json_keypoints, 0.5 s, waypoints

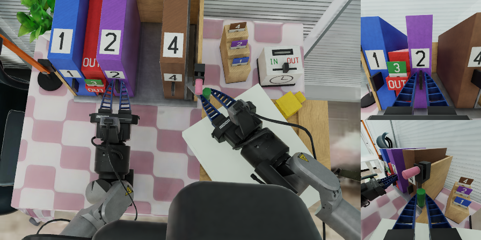R 398 -19 178, 72 67 -21, 68 -73 0, 20. L 426 213 142, 99 0 14, 0 -100 0, 20. Camera 96 33 1106, 25 1 -97, 5 -100 0
{"right": {"points": [312.6, -98.6, 202.9, 384.7, -3.8, 178.3, 412.2, -33.3, 178.2]}, "left": {"points": [306.9, 212.6, 124.7, 425.6, 192.7, 142.0, 425.6, 232.4, 142.0]}}

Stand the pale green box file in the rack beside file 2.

{"right": {"points": [313.7, -101.5, 202.9, 391.0, -12.0, 178.2, 409.8, -32.5, 178.2]}, "left": {"points": [292.8, 213.4, 120.8, 411.6, 189.7, 138.0, 411.4, 238.1, 138.1]}}
